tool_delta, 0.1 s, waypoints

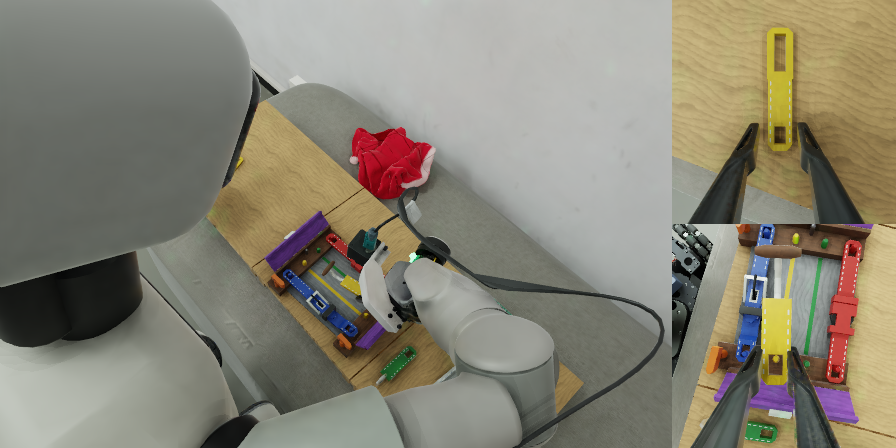R 40 626 295, -51 78 36, 58 0 81, 17. L -220 684 544, 28 80 54, 89 1 -46, 27. Camera 755, 0 84 55, 100 0 0

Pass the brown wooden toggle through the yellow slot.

R500500500499501501483 L496501511500501500499
